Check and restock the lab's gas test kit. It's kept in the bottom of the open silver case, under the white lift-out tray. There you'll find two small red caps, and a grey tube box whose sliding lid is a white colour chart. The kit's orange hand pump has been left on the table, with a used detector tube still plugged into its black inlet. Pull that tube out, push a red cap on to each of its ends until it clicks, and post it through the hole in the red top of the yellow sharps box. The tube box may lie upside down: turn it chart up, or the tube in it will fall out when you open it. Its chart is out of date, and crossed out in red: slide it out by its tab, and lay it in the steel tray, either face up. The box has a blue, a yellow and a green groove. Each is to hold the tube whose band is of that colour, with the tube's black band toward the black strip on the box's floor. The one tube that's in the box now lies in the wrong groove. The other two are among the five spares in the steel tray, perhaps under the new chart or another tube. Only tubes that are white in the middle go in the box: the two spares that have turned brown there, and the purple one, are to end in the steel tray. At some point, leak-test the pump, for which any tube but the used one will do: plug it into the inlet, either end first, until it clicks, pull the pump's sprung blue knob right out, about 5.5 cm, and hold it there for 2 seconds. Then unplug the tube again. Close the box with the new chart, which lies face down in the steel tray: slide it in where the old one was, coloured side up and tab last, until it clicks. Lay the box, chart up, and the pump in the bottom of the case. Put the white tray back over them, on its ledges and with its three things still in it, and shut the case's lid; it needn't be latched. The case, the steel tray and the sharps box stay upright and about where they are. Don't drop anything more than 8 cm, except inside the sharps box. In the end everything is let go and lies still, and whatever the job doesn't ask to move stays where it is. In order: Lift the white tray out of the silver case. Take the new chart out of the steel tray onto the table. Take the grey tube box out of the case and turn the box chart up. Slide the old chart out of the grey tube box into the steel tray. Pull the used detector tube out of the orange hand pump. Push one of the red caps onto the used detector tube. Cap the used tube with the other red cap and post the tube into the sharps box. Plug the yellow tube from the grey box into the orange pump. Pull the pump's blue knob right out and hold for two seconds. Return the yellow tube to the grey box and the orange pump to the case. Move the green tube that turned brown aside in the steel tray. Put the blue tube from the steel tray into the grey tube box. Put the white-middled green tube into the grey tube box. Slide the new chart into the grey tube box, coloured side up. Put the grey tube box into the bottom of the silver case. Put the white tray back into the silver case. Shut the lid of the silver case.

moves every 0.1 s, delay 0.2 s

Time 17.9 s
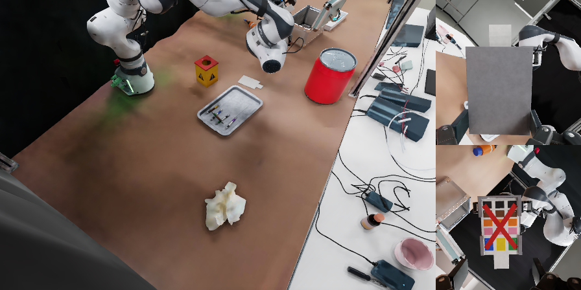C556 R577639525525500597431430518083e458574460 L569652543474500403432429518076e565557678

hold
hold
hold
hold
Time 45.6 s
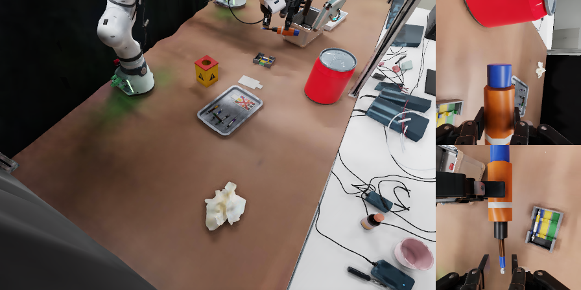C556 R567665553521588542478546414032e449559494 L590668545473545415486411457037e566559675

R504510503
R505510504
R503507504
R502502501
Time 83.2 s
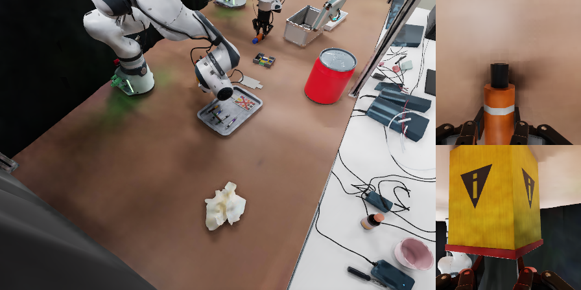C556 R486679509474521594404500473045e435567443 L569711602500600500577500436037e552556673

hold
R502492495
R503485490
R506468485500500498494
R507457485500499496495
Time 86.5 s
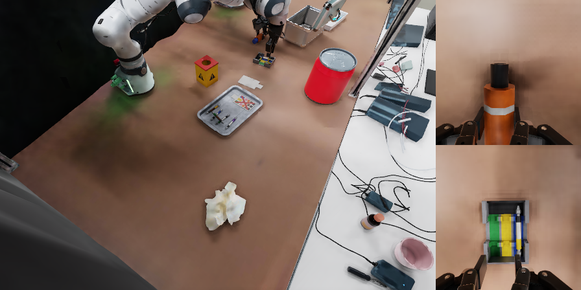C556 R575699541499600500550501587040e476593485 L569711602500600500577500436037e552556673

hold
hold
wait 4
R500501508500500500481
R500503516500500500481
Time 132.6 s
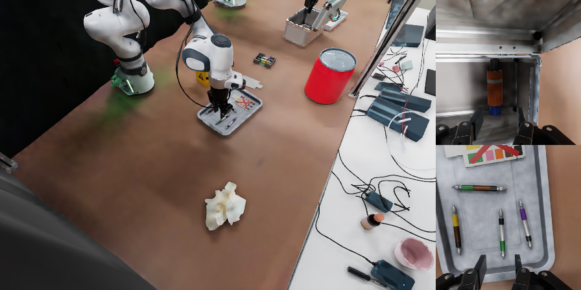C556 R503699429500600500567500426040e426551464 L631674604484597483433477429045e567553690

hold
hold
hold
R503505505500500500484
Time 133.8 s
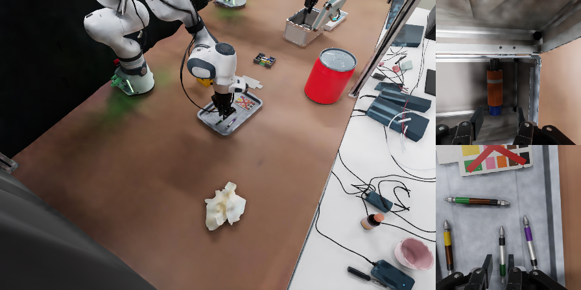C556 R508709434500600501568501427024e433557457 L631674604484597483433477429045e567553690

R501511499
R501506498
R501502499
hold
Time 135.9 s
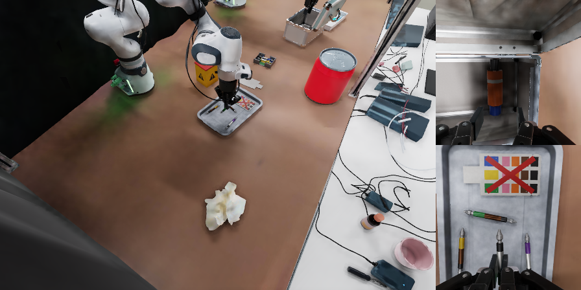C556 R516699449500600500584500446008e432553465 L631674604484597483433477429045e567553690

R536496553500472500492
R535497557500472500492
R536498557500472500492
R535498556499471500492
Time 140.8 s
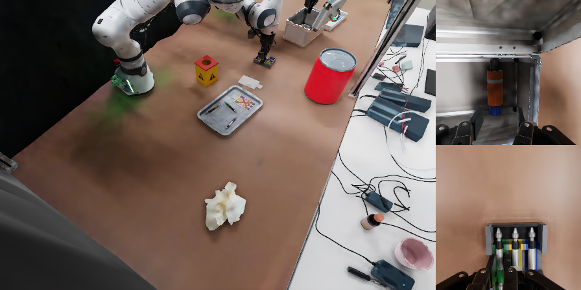C556 R567709542500600500551500586015e474591481 L631674604484597483433477429045e567553690

R480486458500500501540
R476493447501500500540
R472496442501500500540
R472494443501501500540
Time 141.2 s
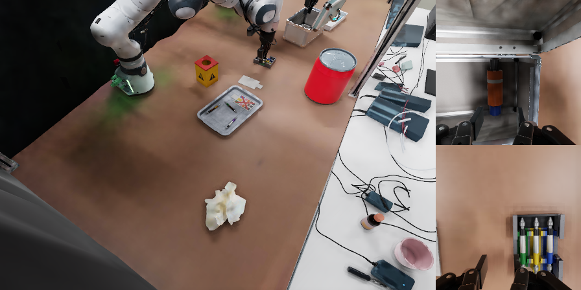C556 R562703527499600499552501586047e468583474 L631674604484597483433477429045e567553690

R474493449500501500530
R476494453500500500521
R482496468500500500511
R489497480
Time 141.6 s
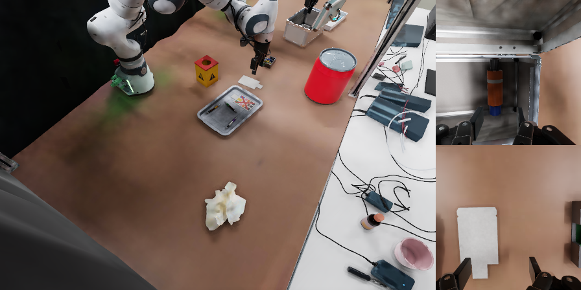C556 R552701504499600500553501585086e459574463 L631674604484597483433477429045e567553690

R495498495
R497499499
hold
hold
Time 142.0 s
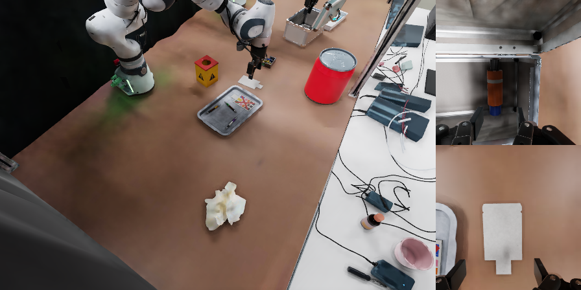C556 R550700498500600500553500585087e455571460 L631674604484597483433477429045e567553690

hold
hold
hold
hold
hold
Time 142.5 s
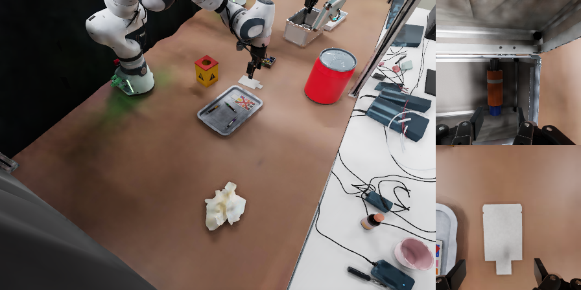C556 R549700498500600500553500585087e455571460 L631674604484597483433477429045e567553690

R497507502501500500492
R495513504501500500492
R492523506501500500494
R492529507
R494524506
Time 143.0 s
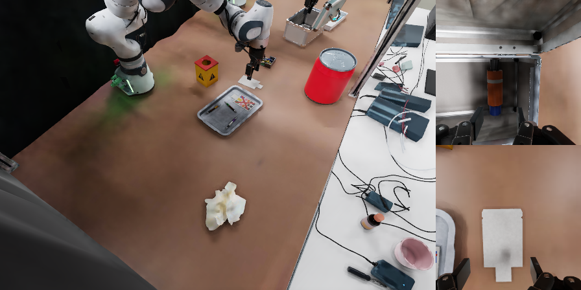C556 R547705500499600501553500585079e456572460 L631674604484597483433477429045e567553690

R498516503
R501509499
R501511500
R502513501
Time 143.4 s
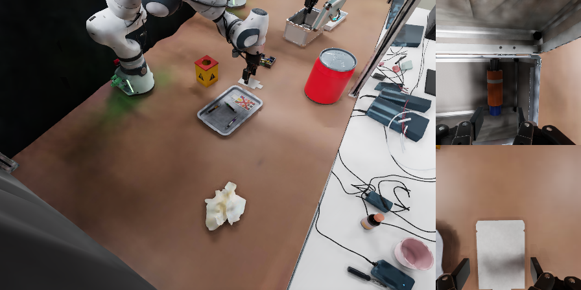C556 R545712501499600501553500585079e458576459 L631674604484597483433477429045e567553690

R503512499
R502506499
R502503500
hold
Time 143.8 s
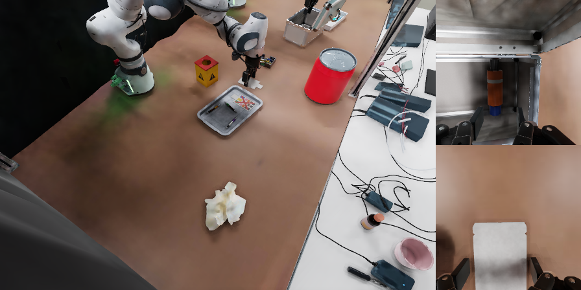C556 R545716502499600501553499585079e460577459 L631674604484597483433477429045e567553690

hold
R501501499500500500460
R501501499500500500460
R501501500500500500460
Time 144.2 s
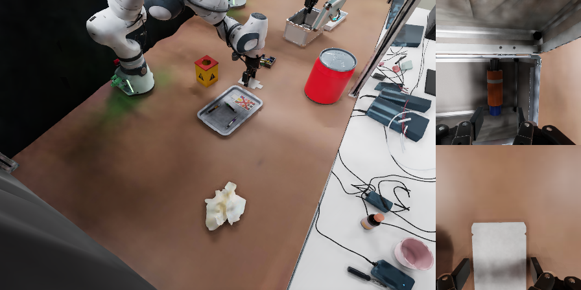C556 R545716502499600501553499585077e460577459 L631674604484597483433477429045e567553690

R500501500500500500460
R498502501501500500460
R498504503501500500460
R498504504502500500464
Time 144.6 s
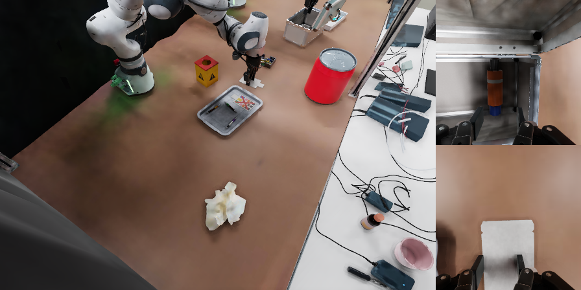C556 R545714500499600500553500585036e459577459 L631674604484597483433477429045e567553690

R497505504502500500475
R497502504502500500485e504505500
R498502505502500500495
R498502503e505505501
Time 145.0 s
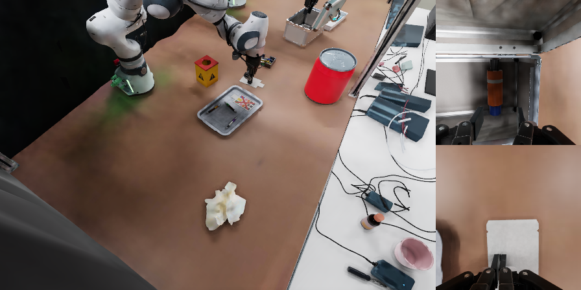C556 R545714500500600501553500585000e459576459 L631674604484597483433477429045e567553690

R498502503e505505501
R498502503e505505501
R498502502e505505501
R498502502e505505501
R498502502e505505501
R498502502e505505501
R498502502e505505501
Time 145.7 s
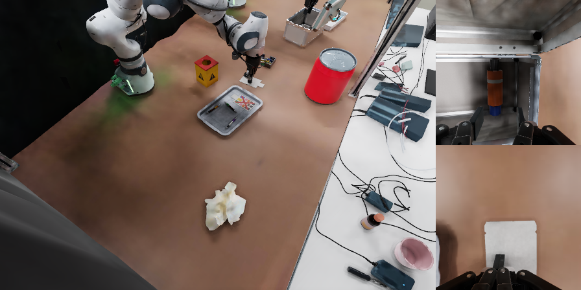C556 R545714501500600501553499585000e459576459 L631674604484597483433477429045e567553690

R498502502e505505501
R498502502e505505501
R498502502e505505501
R498498502
R498495502
R499488501500500500540
R502482499499500500540
R503481501499499500540
R505485504499499500540
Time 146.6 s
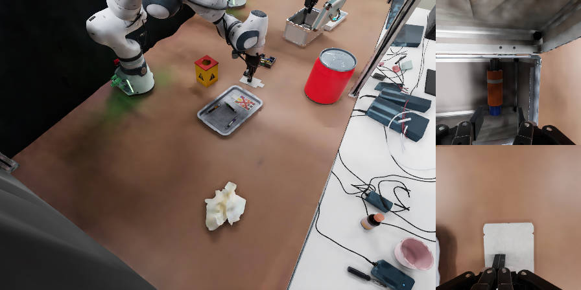C556 R545710502500600502553499585012e458575459 L631674604484597483433477429045e567553690

R506489503499500500540
R505491502499500500540
R502494501499500500538
R501497499499500500528
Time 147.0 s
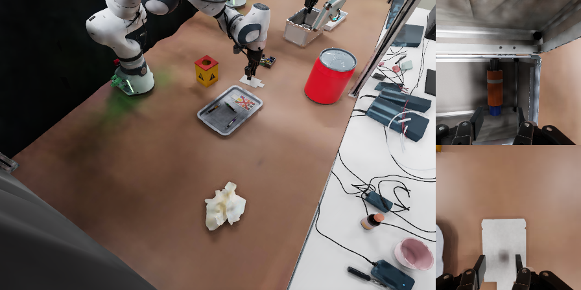C556 R547706504500600501552499585051e457574460 L631674604484597483433477429045e567553690

R501498498499500500519
R501498498499500500509
R501498499
R501498498
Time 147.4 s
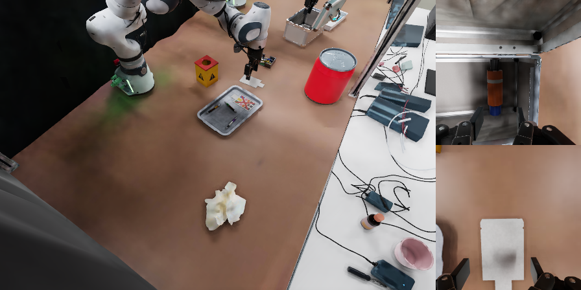C556 R547706504499600501552500585080e457573461 L631674604484597483433477429045e567553690

R501498499
hold
hold
hold
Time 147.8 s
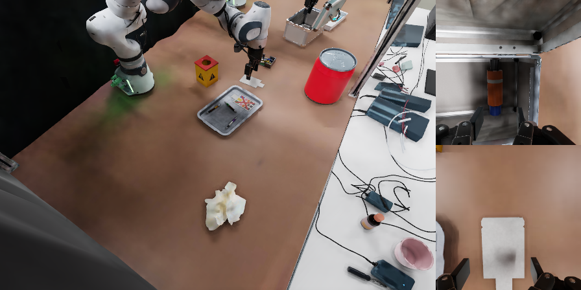C556 R547705503499600500552500585080e458574461 L631674604484597483433477429045e567553690

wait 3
R500507500
R501515501
R502519502
R503517501
R502513500
R501512500
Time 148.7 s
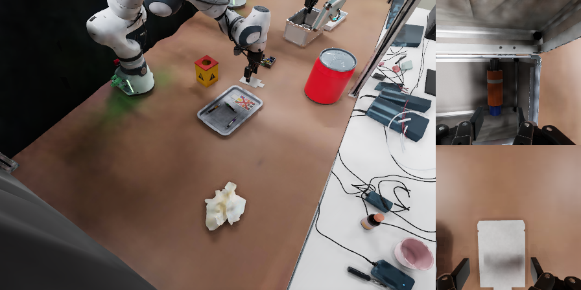C556 R547711504499600500552501585080e460576461 L631674604484597483433477429045e567553690

R501512501
R502511500
R502506500
R502503501
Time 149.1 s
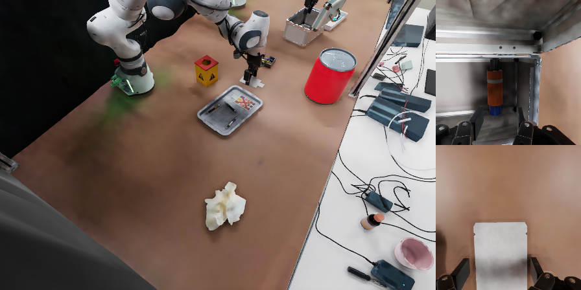C556 R547716504499600500552501585080e461578461 L631674604484597483433477429045e567553690

hold
hold
R500501500501500499460
R500501500501500499460
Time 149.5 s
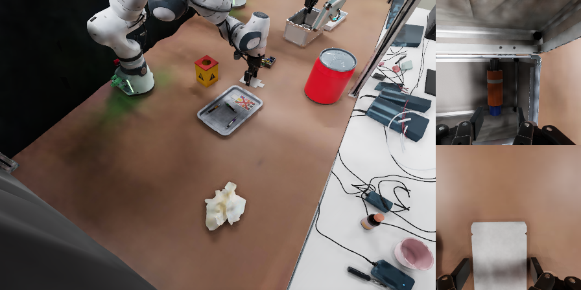C556 R547716504499600500552501585080e462579461 L631674604484597483433477429045e567553690

R500501500500500500460
R500501500500500500460
R500501501500500500460
R500501501500500500460
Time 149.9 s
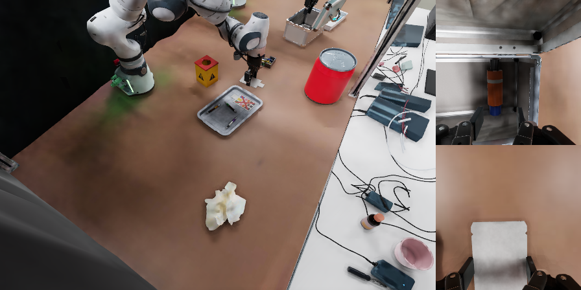C556 R547716504500600500552500585068e462579461 L631674604484597483433477429045e567553690

hold
R500492500 L496496495499494502500
R500482500 L492493491498488505500
R501466502503511500490 L483484480496477512500
R502457505506522500490 L476479474494468517500
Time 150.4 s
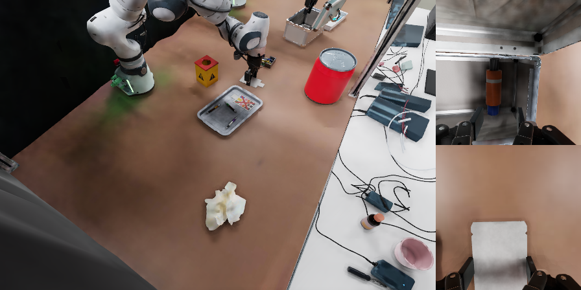C556 R548714504500600500552500585068e460577461 L630673602483597480440474424045e566552690

R504465509510534500490 L473475469494465521500
R505478513512543501490 L472476470496464523500
R507485514513546503490 L473477469498466525500
R508483513514546506490 L473476468498467526500
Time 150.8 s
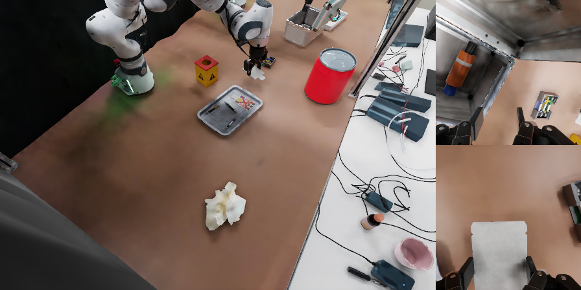C556 R550701508503599513586491549068e455572460 L620664590471588462496459409045e564551691

R509479513514545508490 L472475468499469529500
R509480514515544509490 L473475469500470530500
R508481514515544511490 L474475470502472532500
R508481514516543513490 L474475468503473533500
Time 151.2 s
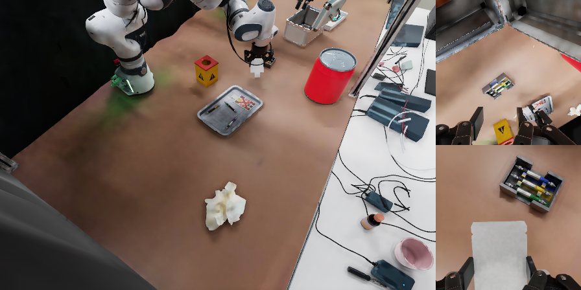C556 R554694513507595530598499481068e454570460 L609653577459572444554470422045e563551690

R507480513516542515490 L473475468503476535500
R508480514517541517490 L474476468504477536500
R509480514517540519490 L475477469505480536500
R510480514518539520490 L476476470505483536500
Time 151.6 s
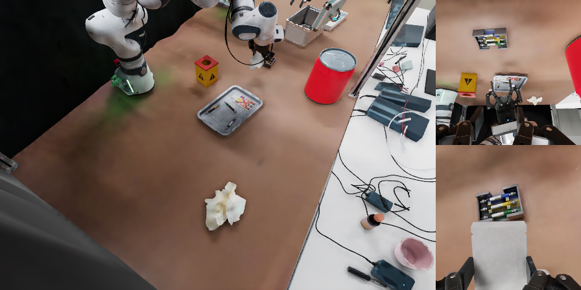C556 R557687519511588547564530429068e452569460 L598643564451552430585511449045e563551689

R509480515518538522490 L483482477503489527500
R508480515519537524490 L490490485502493517500
R509480515519535526490 L497495494501497508500
R510480514520534527490 L498497497
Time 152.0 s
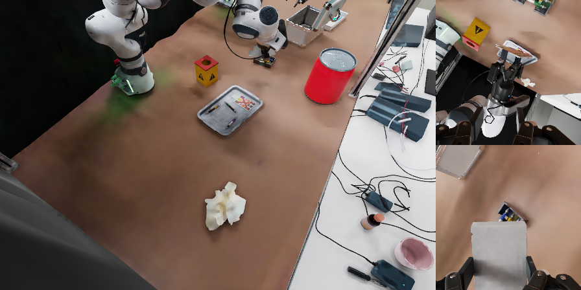C556 R561680525514578561501562421068e452569459 L591636555447536423581548466045e564552688

R510480514520533528490
R510480514520531529490
R510480515521529531490
R511480515521528533490
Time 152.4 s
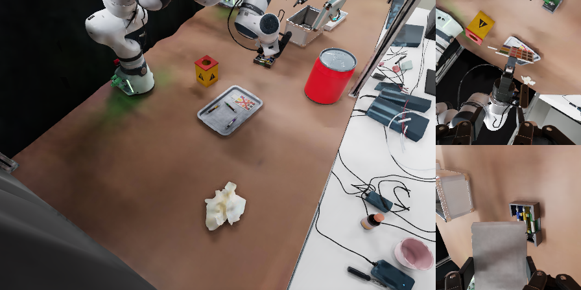C556 R565672531518565574439566457068e453570459 L590636554446535423580550466045e564553687

R511481514521526534490
R510480514521524535490
R510480514522522536490
R510481513522521536490
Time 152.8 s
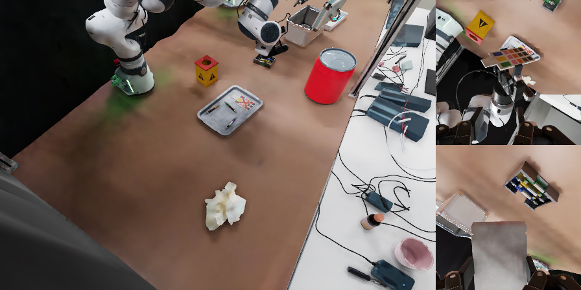C556 R569665537520550584404528505068e455572459 L590636554446534423580549466045e564553687

R511480513522519537490e507503507
R511480513521517537490e506502508
R509483510516511527490
R506488507510506517490
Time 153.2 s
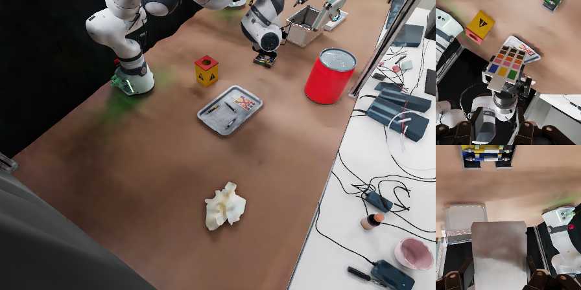C556 R573658542522533592412466533068e457574459 L590636554446534423580550466045e564553687

R502493503506503508490
R502496501
R501497500
R501497500
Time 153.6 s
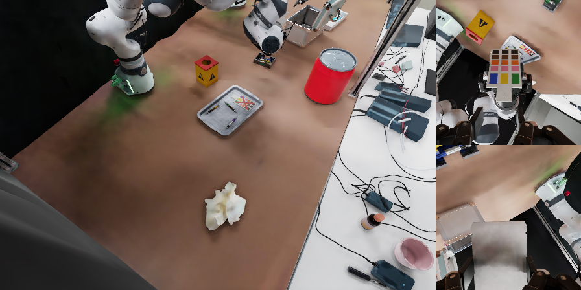C556 R574656543522528593420450534068e459575460 L590636554446534423580550466045e564553687

R501497500
R501497501
R500497501
R500498501
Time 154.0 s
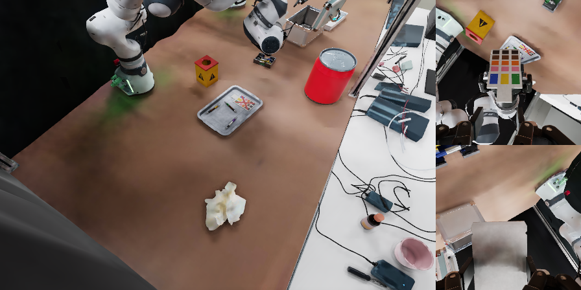C556 R574655543523528593420450534068e459575460 L590636554446534423580550466045e564553687

hold
hold
hold
L496502494
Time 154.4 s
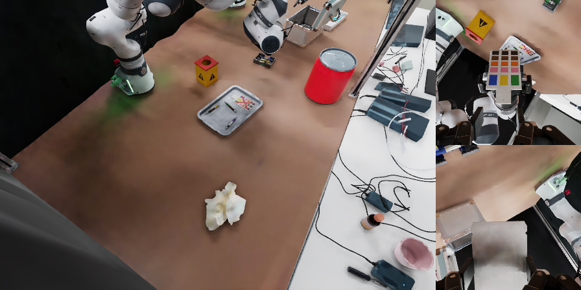C556 R574655544523528593420450534068e459575460 L590636554446534423580549466045e564553687

L492505487
L486509478501501499500
L484511475501502499500
L487509479
L492507486
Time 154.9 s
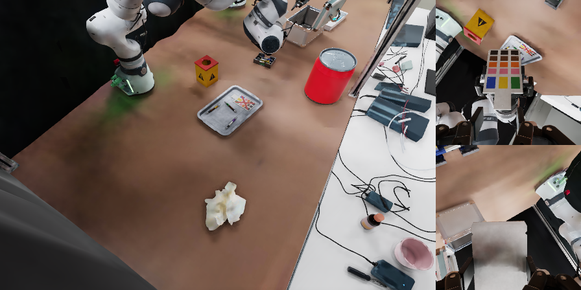C556 R574655544523528593420450534068e459575460 L585639546445535424580549465045e566555684

L494505490
L492504490
L495503493
L499501498
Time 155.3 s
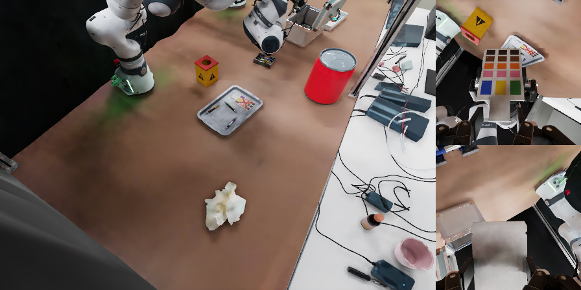C556 R574655544523528593420450534068e458575460 L582641541445535424580549465045e567557680

L501499501500500500460
L500500501500501500460
L499500501500501500460
L500500501500500500466
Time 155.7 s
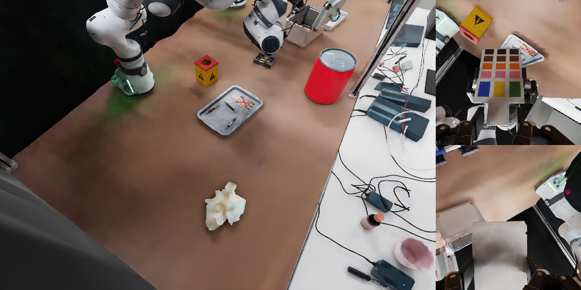C556 R574655544523528593420450534068e458575460 L581641540445535424580549465033e568558679

L500500501500500500472
L500500501500500500472
R500500500500499500517 L500500501500500500472
R500500500500499500517 L500500501
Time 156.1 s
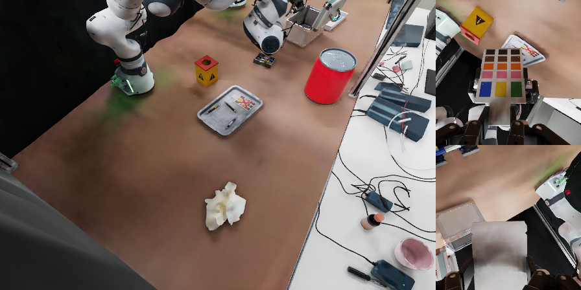C556 R574655544523528593420450534068e459575460 L581641541445535424579549464028e568558679

R500500500500499500517 L500500500
R500501499499500500512
R498499492 L504496505
R496496485 L509493512
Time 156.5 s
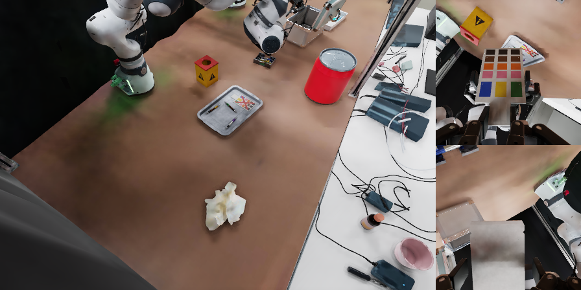C556 R574655544522528594420451534085e458575460 L582642541445535424580549465028e567557680

R494500475493497495500 L505496520504504487490
R493506472486494489500 L496502521508508474490
R496514487482491486500 L485505514512511467490
R500520502481490486500 L480510510513514467490
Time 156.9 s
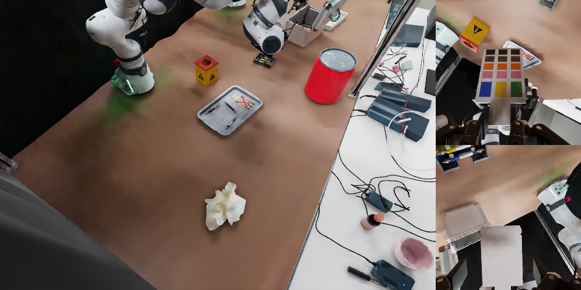C556 R573656534521536591415461535085e456573461 L583641547448549430585535461028e563554683

R503526509480489486500 L483515509515517467490
R505523506480488486500 L485512509515518468490
R503521502482486487500 L484509510516520470490
R503521502482486488500 L484510510517521471490
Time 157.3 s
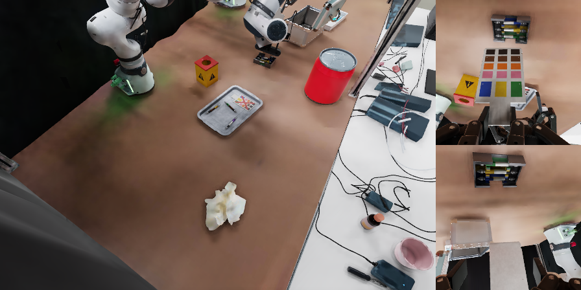C556 R573664536517556581404490526085e457571466 L574645551466582454582502443028e553550684

R504523503482485489500 L480513511516524471490
R505523504482484490500 L476514511514527471490
R505522504483482491500 L468517514510530472490
R505523503483482491500 L465518515507531471490
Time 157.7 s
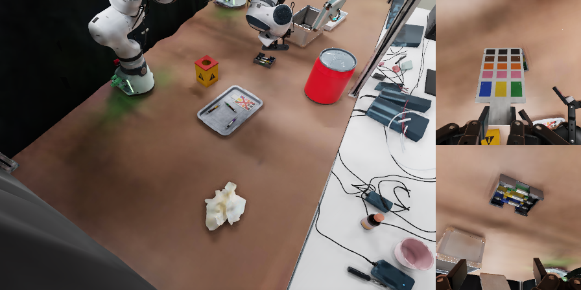C556 R573673538510573567401511503085e461572473 L564650557493598482553489416028e547550682

R504522503483481493500 L459520518503532471490
R504522504484481493500 L456520519500533472490
R504521503485480495500 L456524520499532472490
R504522502485479495500 L457528519498530471490
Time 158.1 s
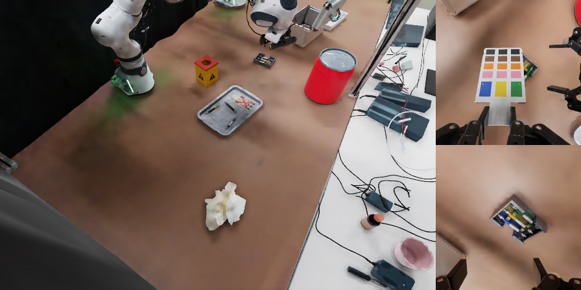C556 R574682539503587550406520471085e465576480 L546658564527595485499484401028e539549683

R505521503485479497500 L459540515500526473490
R505521504485479498500 L462548513501523475490
R504522503486478499500 L476559506502515483490
R505520502487478500500 L483563502500509489490
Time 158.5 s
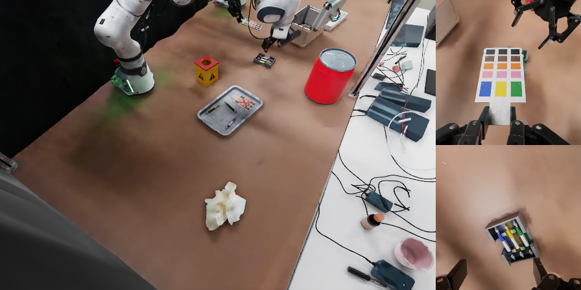C556 R575691541496595530422515439085e471583488 L529673573553579470455496411028e533551679

R505516502490482501500 L496561498501504495490
R505513502491485501500 L498558495
R503510501494489501500 L499540496
R502508501495491501500 L499525496
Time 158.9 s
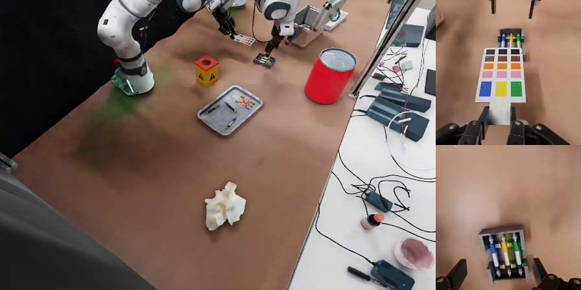C556 R576699542490599512442504418085e475592496 L526699574558574467448503414028e532560664

R502504500497495501500 L497507497
R502502499 L497502498
L498500498
L499501498
